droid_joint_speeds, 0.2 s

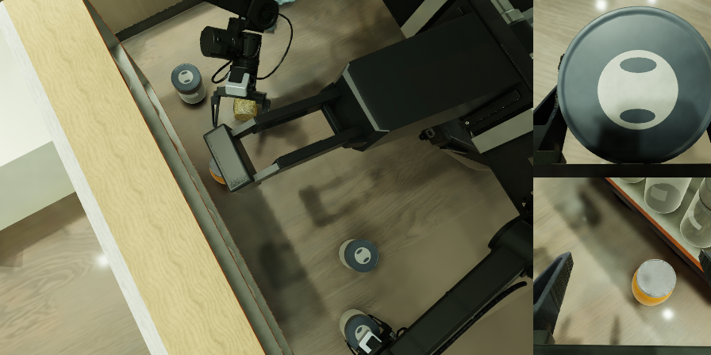R joints 29 75 -14 -83 18 -47, 323 -140 305, 52 70 -49, 80 -60 -2, 100. L joints 34 116 -56 -54 -66 67, 268 454 75, 20 -51 -83, -93 -37 0, 87. Camera 382 118 1055, -8 -16 -98, -89 46 0

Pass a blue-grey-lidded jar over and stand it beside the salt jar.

[0.31, 0.54, -0.48, 0.50, 0.27, -0.75, 0.00, -0.12, -0.39, 0.32, 0.24, 0.14, 0.25, 0.35]
